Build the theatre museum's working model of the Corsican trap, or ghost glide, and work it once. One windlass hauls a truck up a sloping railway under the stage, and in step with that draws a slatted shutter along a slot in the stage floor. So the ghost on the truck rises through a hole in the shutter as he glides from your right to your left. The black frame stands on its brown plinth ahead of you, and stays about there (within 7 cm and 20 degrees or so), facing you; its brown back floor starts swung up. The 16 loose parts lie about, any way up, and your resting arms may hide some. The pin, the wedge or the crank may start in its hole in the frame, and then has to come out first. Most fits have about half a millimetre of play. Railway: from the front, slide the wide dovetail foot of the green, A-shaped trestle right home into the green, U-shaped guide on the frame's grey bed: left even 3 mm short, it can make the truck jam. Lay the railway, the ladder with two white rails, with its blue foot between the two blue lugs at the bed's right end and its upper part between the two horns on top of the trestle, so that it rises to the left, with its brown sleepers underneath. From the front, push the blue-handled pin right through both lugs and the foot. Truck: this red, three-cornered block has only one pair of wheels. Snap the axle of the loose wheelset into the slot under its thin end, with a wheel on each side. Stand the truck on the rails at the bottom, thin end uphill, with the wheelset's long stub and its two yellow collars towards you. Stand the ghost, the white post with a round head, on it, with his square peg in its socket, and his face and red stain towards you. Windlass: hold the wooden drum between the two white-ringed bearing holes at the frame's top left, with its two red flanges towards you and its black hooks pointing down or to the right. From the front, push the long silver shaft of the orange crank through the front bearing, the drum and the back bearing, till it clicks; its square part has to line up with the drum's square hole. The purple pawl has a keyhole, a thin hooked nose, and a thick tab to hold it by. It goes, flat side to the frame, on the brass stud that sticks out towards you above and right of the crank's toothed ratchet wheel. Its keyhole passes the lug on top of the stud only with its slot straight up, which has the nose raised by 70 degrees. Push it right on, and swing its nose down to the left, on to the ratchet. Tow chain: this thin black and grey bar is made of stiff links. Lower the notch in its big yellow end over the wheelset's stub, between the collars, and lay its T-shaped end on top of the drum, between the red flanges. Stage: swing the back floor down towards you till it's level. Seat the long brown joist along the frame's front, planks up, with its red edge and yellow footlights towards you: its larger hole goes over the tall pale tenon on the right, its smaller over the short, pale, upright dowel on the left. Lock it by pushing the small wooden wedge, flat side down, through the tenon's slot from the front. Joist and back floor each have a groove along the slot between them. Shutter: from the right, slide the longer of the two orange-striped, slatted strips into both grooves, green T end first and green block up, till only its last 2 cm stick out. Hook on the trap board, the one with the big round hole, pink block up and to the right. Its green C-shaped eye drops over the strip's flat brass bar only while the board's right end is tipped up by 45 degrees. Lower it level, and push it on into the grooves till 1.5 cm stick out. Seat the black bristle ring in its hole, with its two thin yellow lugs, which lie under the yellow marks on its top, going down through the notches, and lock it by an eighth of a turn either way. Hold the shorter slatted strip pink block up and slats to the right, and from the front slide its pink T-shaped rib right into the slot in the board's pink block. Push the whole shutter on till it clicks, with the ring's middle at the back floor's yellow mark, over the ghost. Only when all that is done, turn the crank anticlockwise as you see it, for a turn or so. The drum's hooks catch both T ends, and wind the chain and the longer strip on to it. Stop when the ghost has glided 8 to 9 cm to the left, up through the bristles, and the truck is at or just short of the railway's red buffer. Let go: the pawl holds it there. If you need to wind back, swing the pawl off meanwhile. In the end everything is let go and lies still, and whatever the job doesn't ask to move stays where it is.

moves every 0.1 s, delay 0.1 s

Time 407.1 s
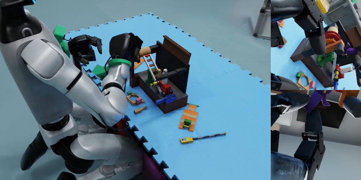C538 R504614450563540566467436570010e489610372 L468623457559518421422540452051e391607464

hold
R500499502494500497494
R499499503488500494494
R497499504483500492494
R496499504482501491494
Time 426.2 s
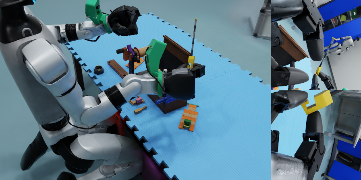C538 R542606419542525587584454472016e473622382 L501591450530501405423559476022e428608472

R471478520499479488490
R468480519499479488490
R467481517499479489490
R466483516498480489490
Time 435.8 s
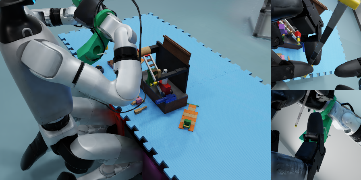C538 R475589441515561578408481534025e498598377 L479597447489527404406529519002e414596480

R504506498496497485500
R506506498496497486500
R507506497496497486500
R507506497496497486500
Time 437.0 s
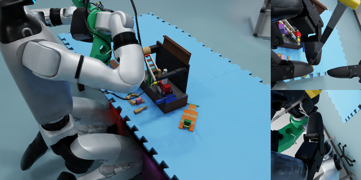C538 R477596438533560573406530517025e501589380 L479597447489527404406529519002e414596480

R506497501
R505496502
R505496502
R505495502
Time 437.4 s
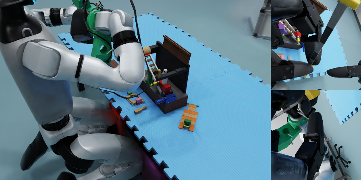C538 R477596438534560572407533517025e501589380 L479597447489527404406529519002e414596480

R505495502
R504496501
R502497501
R501498500
hold
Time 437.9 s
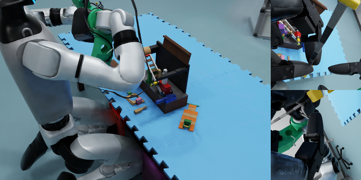C538 R478595438536559572407532519025e501589380 L479597447489527404406529519002e414596480

hold
hold
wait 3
R502504505
R504507509
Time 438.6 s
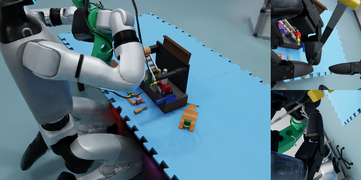C538 R478595438534560572407531518025e501589380 L479597447489527404406529519002e414596480

R505508510
R506508508
R504508508
R504508507
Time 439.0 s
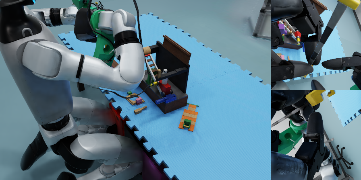C538 R479597441535559573407531519025e500590382 L479597447489527404406529519002e414596480

R504507507
R504508506
R503506505
R502506504500501498494
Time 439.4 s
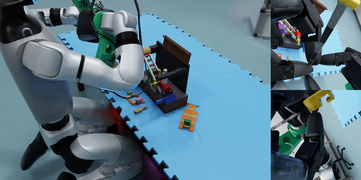C538 R481599443535560572407531519025e500591384 L479597447489527404406529519002e414596480

R501505503500501498494
R501504503
R501503502
R500503502500500500477
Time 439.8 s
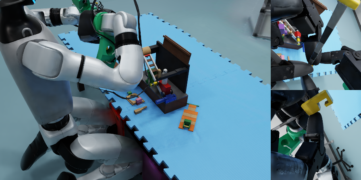C538 R481599444536559572408532520025e500592384 L479597447489527404406529519002e414596480

R500502501500500500477
R501502501500500500485
R501502501500500499489
R501502501500501499489
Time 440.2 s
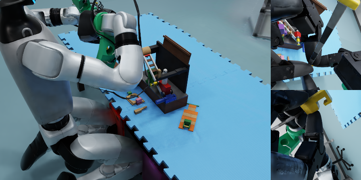C538 R481600444535559573407532519015e500592384 L479597447489527404406529519002e414597480

R501502500500501499489
hold
hold
hold
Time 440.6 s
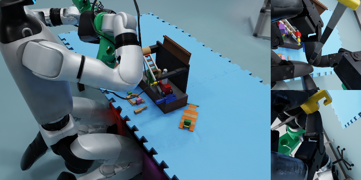C538 R481600444535559573407532519015e499593384 L479597447489527404406528519002e414596480

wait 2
L499499499500500500514
L500499499500500500512
L500499499500500500507
L500500500500500500505
R498498500 L500500501500500501505
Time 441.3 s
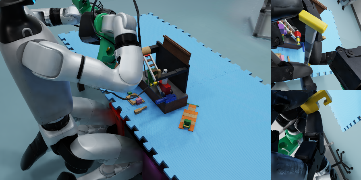C538 R482601444538559571408533521015e499593384 L479597447489528405406529519005e414596480

R498498500
R498498500
R498498500
R499498500
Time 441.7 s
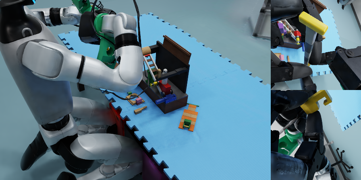C538 R481600444536559572408532520015e499593384 L479597447489528405406529520006e414596480

hold
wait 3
L501498505
L501497510
L501496514
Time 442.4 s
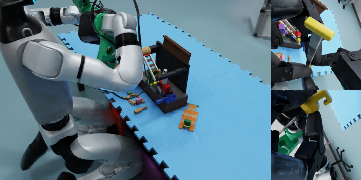C538 R481600444536559572408533520015e499592384 L479597449489528405406528519006e415596480

L501495515
R499507497497500496490 L500496510
R499514494495500493490 L500497505
R498522491493500490490
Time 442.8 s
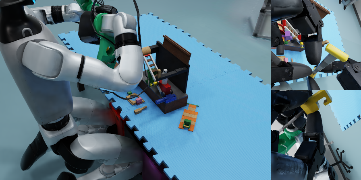C538 R481601444539559570409536520015e499593384 L479596452489528405406528519006e415595481

R498525489493500489490
R500529489492501488490
R501533488490502488490
R503534488490503488490
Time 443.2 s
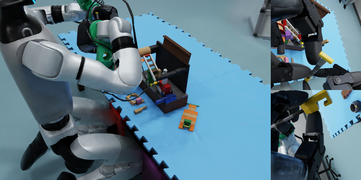C538 R482609441548560565414548519016e499595383 L479596452488528405406527520008e415595481

R505534488490503489490
R509530490492505489490
R512527492493506490490
R516521494495508491490
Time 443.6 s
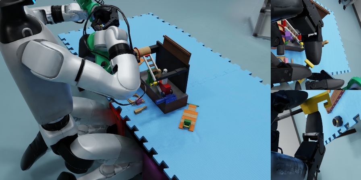C538 R484618438558559556421559519016e498598382 L479595452489528405406528519008e415595481

R519518496496509492490
R526514498497511491490
R531511500499513490490
R534508500500514490490
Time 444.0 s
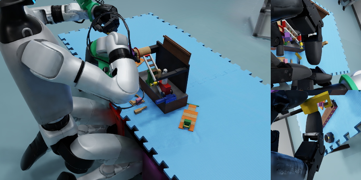C538 R490622437568556547428565525016e497599380 L479595452489528404406528519008e415595481

R535506500501514490490
R537504499502515489490
R539503498502515488490
R536502498502513488490
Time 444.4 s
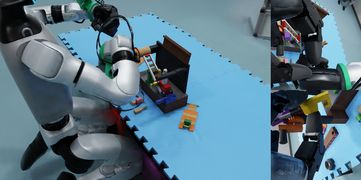C538 R502624436581548535442572537016e497599379 L479595452489528404406528519008e415595481

R532502498502511488490
R529503498501510489490
R526503497501509489490e503493496
R517503498500506492490e505490496
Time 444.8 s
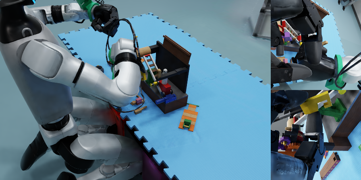C538 R514625435591536523458578545016e497599378 L479595452489528405406528519008e415595481

R513504498500504492490
R510505500500503493490
R510503500500502494490
R510503500500502494490e503492500
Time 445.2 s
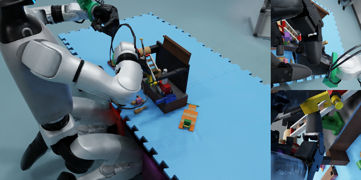C538 R518626434594529518466581547016e498596377 L479595452489528405406528519008e415595481

R508503500500502494490e504491500
R505504499500501496490
R503505500500501496490
R506504500500501495490
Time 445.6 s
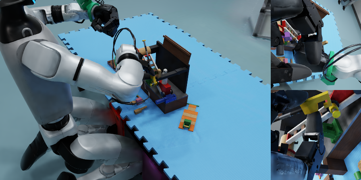C538 R520627434595525517470583547016e499594378 L479595452489527405406528519008e415595481

R507505501499501493490e502493503
R507505500499501493490e503492504
R503506500499500495490
R501506498
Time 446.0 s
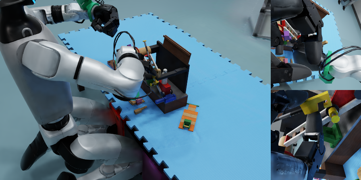C538 R521627435597519517475584548016e500593378 L479595452489527405406528519008e415595481

R501505497498501498490
R501505497497501498490
R501505496497501499490
R501505496497500499490
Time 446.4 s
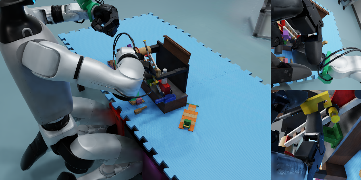C538 R521627436597519516476583550016e500592378 L479595452489527405406528519008e415595481

R501505496497500499490
R501505496497500499490
R501505496497500499490
R501505496497500499490
R501505496497500499490
R501505496497500499490
R501505496497500499490
R501505496497500499490e503488503
R501505496497500499490e506474508
R500506495497501499490e506465513
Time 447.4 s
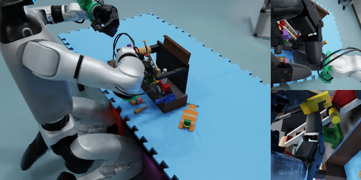C538 R522627436597517517476584548016e501589380 L479595452489528405406528519008e415595481

R499508495e503468515
R500508495
R500507495498501501490
R501506495497501501490
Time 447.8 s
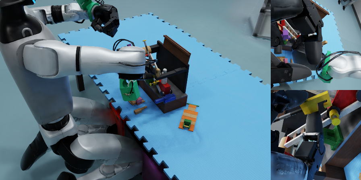C538 R522627436597516517477584550016e502581383 L479595452489528405406528519008e415595481

R501504495496501500490
R502504495497501500490
R502503495497501500490
R502503496497501500490
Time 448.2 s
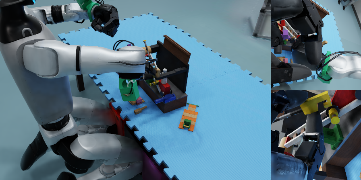C538 R521627436597517516477583551016e502581383 L479595452489528405406528519008e415595481

R502504495497501500490
R502504495497501500490
R502503496497501499490
R502503495497501499490
R502503495497501499490
R501504496497500500490
R501504496496500500490
R499504495496498497490
R497505495495497494490
R495505495494495492490
R494507495493493492490
R493509495493494495490
R493510495494495498490
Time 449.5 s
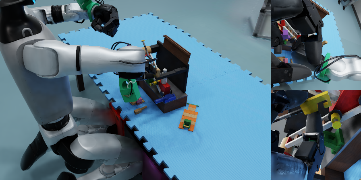C538 R519630435597512521480588543016e502581383 L479595452489528405406528519008e415595481

R501498499
R505494500
R504494499
R505494499
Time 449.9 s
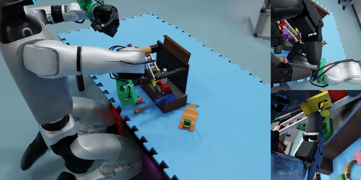C538 R519630435597511522481588543016e502582384 L479595452489528405406528519008e415595481

R503496499
R502498499
R502499499
hold
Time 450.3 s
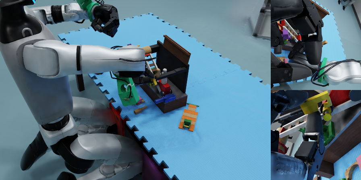C538 R519629434597509522482588543016e502581384 L479595452489528405406528519008e415595481

hold
hold
L508504503497494502540
L516507506494489503540
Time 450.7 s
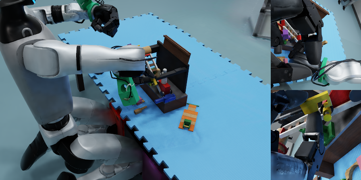C538 R519629434597509522482588543016e502581384 L480595452490527404406528518014e415596481

L515506506494490503540
L514506507495490504528
L513506507495490504520
L512505506495492503513
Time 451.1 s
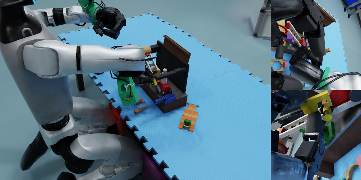C538 R519629434597509522482588543016e502581384 L485598454501521402403524505045e417597480

L510504505495493503509
L508504505496494503507
L508502505496495502506
L507502504497496501506
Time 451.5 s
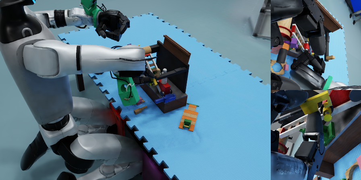C538 R519629434597509522482588543016e502581384 L488600456507517402402521497050e417598480

L507502504497496501505
L507502504497496502505
L507502504497496502505
L504500502498497501505
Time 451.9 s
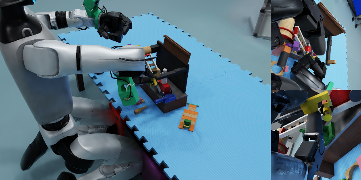C538 R519629434597509522482588543016e502581384 L490601457511514402402519492050e418599479

L502499501
L501498500
L501498500
L501498500
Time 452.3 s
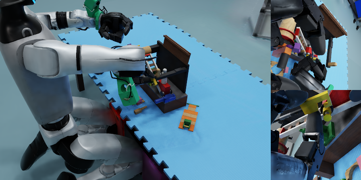C538 R519629434597509522482588543016e502581384 L490601457512513402402518490051e419599479

hold
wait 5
R499502502
R499504504502500500490
R499504504
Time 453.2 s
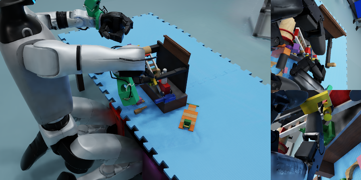C538 R519630435597509522482588544016e502581384 L491601457512513402402519490051e419599479

R500503502
hold
hold
R499501501
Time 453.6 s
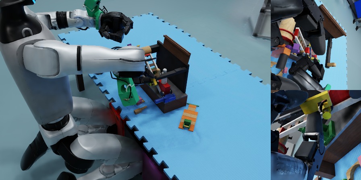C538 R519630435597509522482588545016e502582385 L491601457512513402402519490051e419599479

R498501501
R499501500
hold
hold
hold
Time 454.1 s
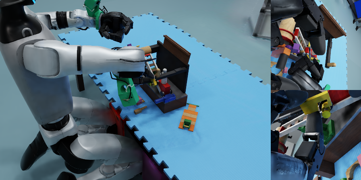C538 R519630435597509522482588545016e502582385 L491601457512513402402519490051e419599479

R499502501
R499504502500501501490
R499506504
R499506504
R499506504
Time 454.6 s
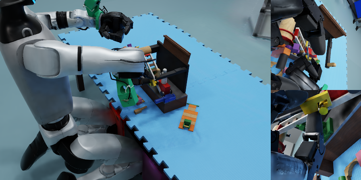C538 R518632436597510522481588544016e501583386 L491601457512513402402519490051e419599479

R499505503
R500503502
R500502502e499497505
Re500496505
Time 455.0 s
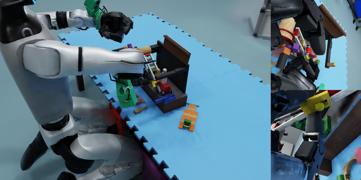C538 R518634437597509521482588545016e501584387 L491601457512513402402519490051e419599479

hold
hold
hold
hold
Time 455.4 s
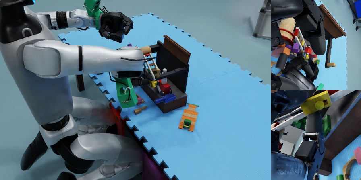C538 R518634437597509522482587545016e501584388 L491601457512513402402519490051e419599479

R499500501497500499490
R499500501495500499490
R500500501493501498490
R500500501493501498490
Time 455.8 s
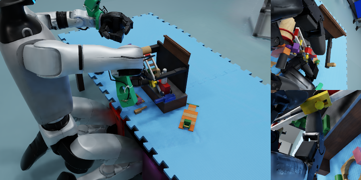C538 R518634437597509521483590541016e501583390 L491601457512513402402519490051e419599479

R500500501493502498490
R501500501493503499490
R501500500495502500490
hold
